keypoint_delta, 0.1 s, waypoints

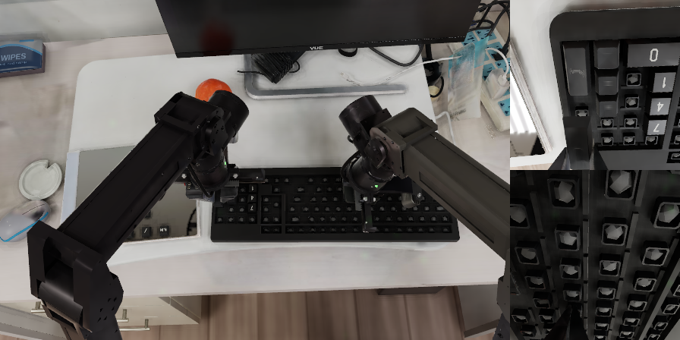R 97 843 311, -24 97 0, -2 0 -100, 0. L -130 808 301, -1 100 -8, 100 1 -2, 16. Camera 867, -7 91 40, 100 8 0

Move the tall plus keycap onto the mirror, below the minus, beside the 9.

R498508501496499495497498495 L488498500484499500516500500
